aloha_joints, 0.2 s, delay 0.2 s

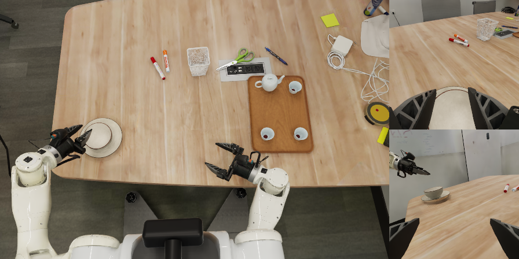R joints -99 -90 115 -94 1 4 85, 362 -128 107, 47 88 -9, 86 -48 -18, 89. L joints 101 -40 -107 -93 -33 27 -45, 466 365 161, 73 -48 -48, -52 -85 6, 41. Camera 32 -44 1266, 36 -1 -93, -4 -100 0
[1.768, -0.705, -1.866, -1.623, -0.580, 0.471, -0.783, 0.45, -1.728, -1.564, 2.012, -1.640, 0.017, 0.077, 1.490, 0.99]

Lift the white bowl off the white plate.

[1.648, -0.642, -1.756, -1.442, -0.579, 0.485, -0.863, 0.44, -1.728, -1.564, 2.012, -1.640, 0.017, 0.077, 1.490, 0.99]
